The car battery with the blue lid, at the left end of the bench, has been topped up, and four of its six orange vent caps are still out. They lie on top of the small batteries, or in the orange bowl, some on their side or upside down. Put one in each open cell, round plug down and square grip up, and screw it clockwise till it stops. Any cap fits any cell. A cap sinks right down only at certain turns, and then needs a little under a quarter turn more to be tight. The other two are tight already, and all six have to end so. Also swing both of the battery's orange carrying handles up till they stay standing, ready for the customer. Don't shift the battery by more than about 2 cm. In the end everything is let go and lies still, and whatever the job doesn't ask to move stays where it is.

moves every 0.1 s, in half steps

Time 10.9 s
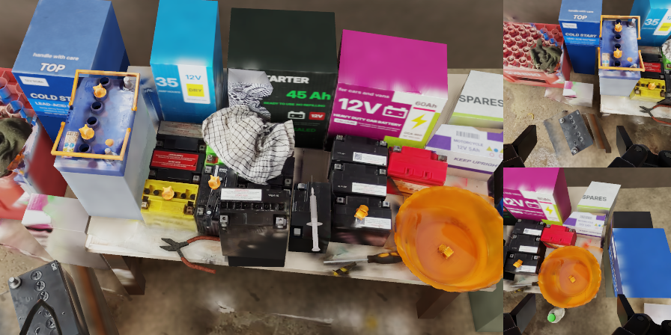C561 R606668335501589546600501497088e587622186 L402665338499588548600502498088e419620188

R477512513494506502460 L512506507497490497460
R454524528488512503460 L525514516493480491460
R432534540483518505460 L536520523493472490460
R421538552481520505460 L541522528490468488460
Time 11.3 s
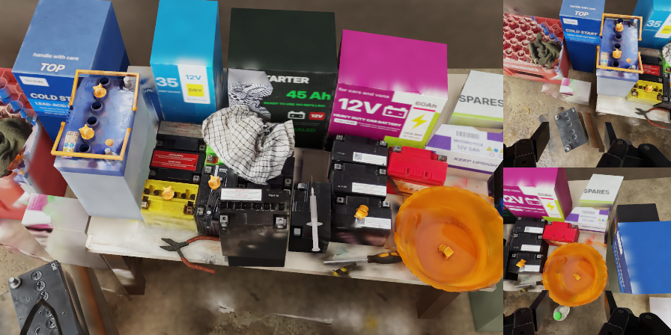C561 R600672337502591542600502491059e587618190 L405667339498589546600499506060e420619189

R421536558479522506470 L539522535490464486469
R421534560479522506480 L536518538490464486479
R420532562479522506490 L536514540490462486488
R418532563479522506500 L537512543490462486500
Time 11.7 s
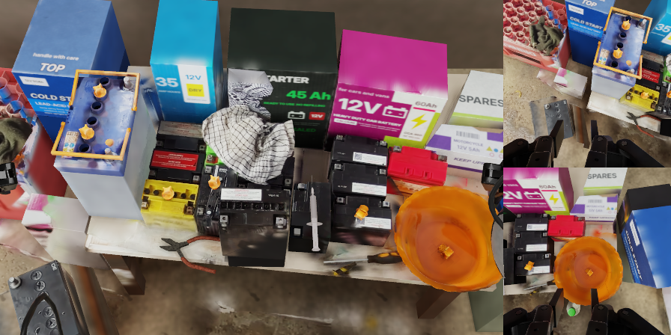C561 R588679343504595532598503481033e586608202 L411671341497591540597493522034e423614195

R418532563479522506500 L537512543492464488500
R418532563479522508500 L540512545492464486500
R416534563479524508500 L539514543492464486500
R418534561477524509500 L539514543492464486500
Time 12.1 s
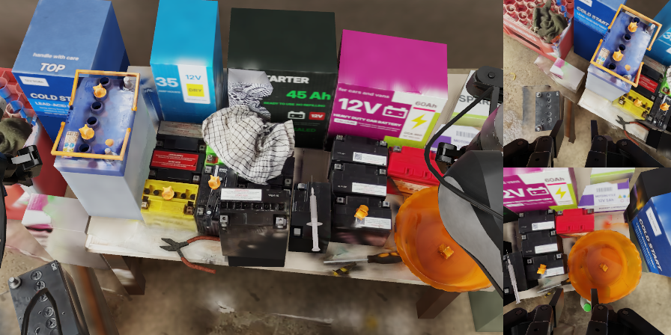C561 R577684351504597522596503471033e584599217 L417674345497593536591488539034e425609201

R420536560477524509500 L542514544492462486500
R421540558477522507500 L544514546490460486500
R429538551479522506500 L542514544492464486500
R435546548479520506500 L545516548490462486500
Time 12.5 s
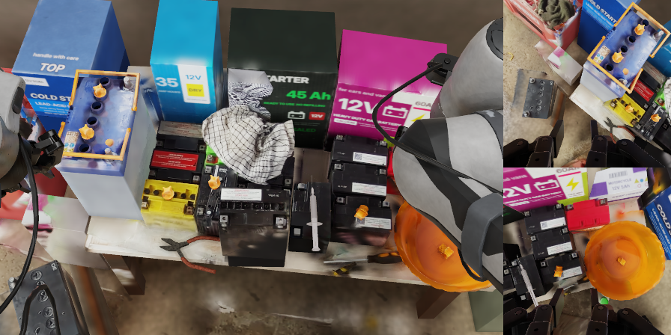C561 R565691358503599513592503462033e583594234 L423677349497595531582485555034e428604209

R438552545479520506500 L549516546489460484500
R450544537483518505500 L544514544492464486500
R454552534485516504500 L546516543490462488500
R459560532487514504500 L548516545490458488500
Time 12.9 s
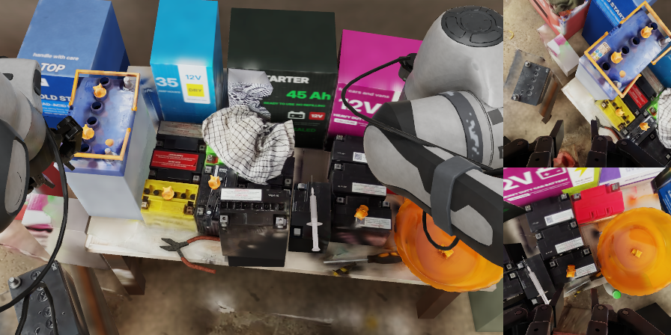C561 R557700362501600505589502455033e583593248 L429681353498597526570483570034e429601217

R468550528490512501500 L543512540491466490500
R477562527492510500500 L547514541489464491500
R482570526496508499500 L549516542489460491500
R490562524498506499500 L544514537490464493500
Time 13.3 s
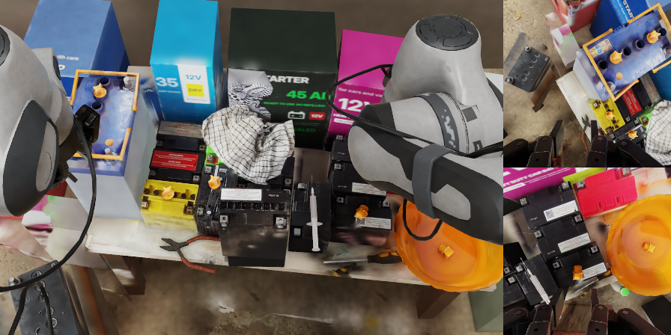C561 R553710364499600500588501452033e584594258 L435684357497598522556484581034e431598225

R495570518 L548514536488464493500
R500576515 L548516536488460493500
R501570510 L543512534488464493500
R504578505 L545514533488462493500
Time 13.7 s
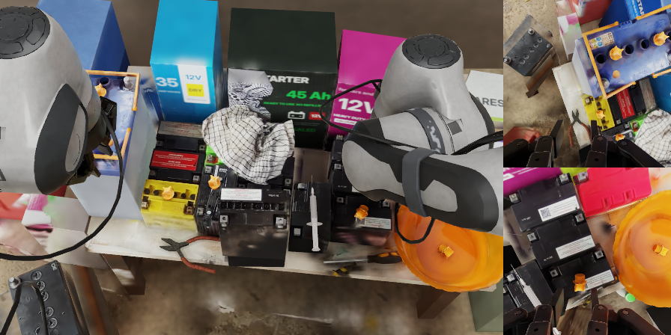C561 R552721366499600499587500451033e584595267 L441687361497598517540486591034e432596233

R504584505 L545514535486460494500
R505576503 L540512532486464496500
R505550503 L546516537484462496500
R505524503 L549520540484456496500
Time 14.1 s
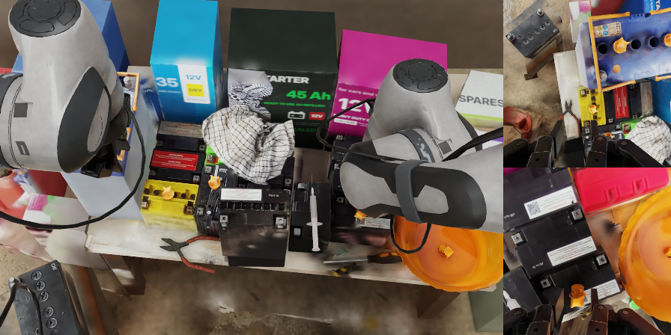C561 R552732365499600499587500451033e585597274 L448691365497599511521489597034e431595242

R505504505 L551530541484454494500
R506494507 L552538543484456494500
R506492507 L545552539484460496500
R505492503 L540562537486464496500
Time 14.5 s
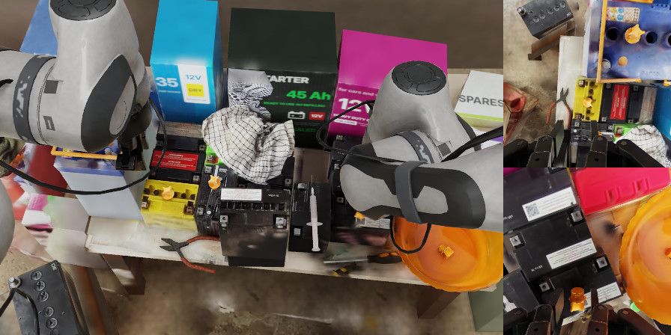C561 R552733366500600499587500450033e585597275 L455697368498600504500496600034e428594254

R504494501 L533574534489472497500
R502494499 L528582534493478496500
R502494499 L521562531497486497500
R501496498 L518566526499490498500
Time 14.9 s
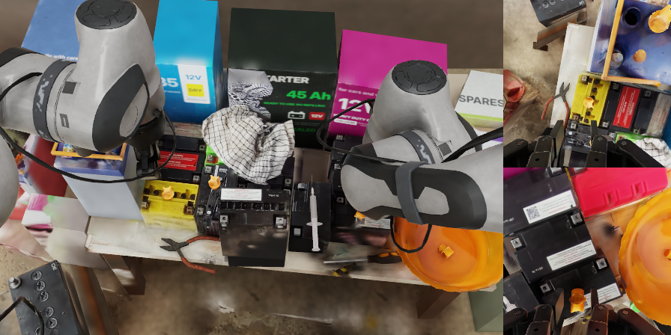C561 R553732366500600500587500450033e585597275 L458709370500600499490501599034e423595266

L513566523502494499500
L510568522504494499500
R501502496 L509552516
R503502495 L508546512
